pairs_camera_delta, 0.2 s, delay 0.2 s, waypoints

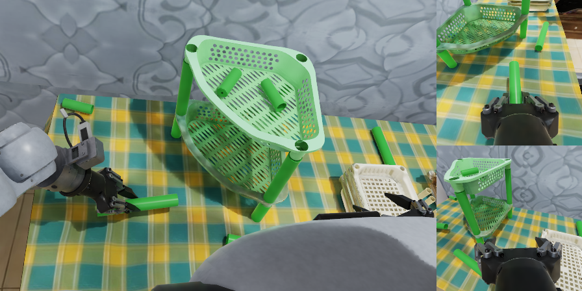R 315 114 811, -46 -31 84, 89 -22 40, 90. L -180 128 859, 44 39 81, 24 82 -52, 28. Camera 846, 22 -58 -79

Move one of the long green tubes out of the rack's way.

L: position x=-4 y=+20 z=+9 rotation rx=-0.4 ry=+0.0 rz=+0.3 grip=-15
